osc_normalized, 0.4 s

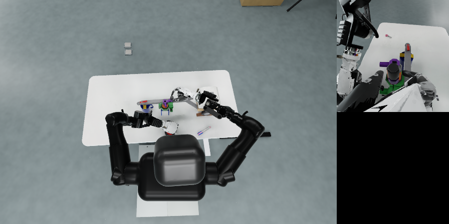R 445 -13 271, -18 84 -50, 98 21 0, 33, tips -17 117 199, -17 167 214, -29 117 165, -49 121 160, -70 124 156. L 285 -4 47, 0 0 -100, -31 -95 0, 38, tips 18 101 207, 21 169 209, 30 114 158, 51 119 153, 72 125 149. Camera 2 26 1207, 35 -1 -94, 0 -100 1

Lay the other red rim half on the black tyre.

[0.000, 0.000, 0.000, 0.000, 0.000, 0.000, 0.24, 0.000, 0.000, 0.000, 0.000, 0.000, 0.000, 0.000, 0.000, 0.000, 0.000, 0.000, 0.000, 0.000, 0.000, 0.000, 0.001, -0.004, 0.007, -0.009, 0.000, 0.000, -0.02, 0.000, 0.000, 0.000, 0.000, 0.000, 0.000, 0.000, 0.000, 0.000, 0.000, 0.000, 0.000, 0.000, 0.000, 0.000]
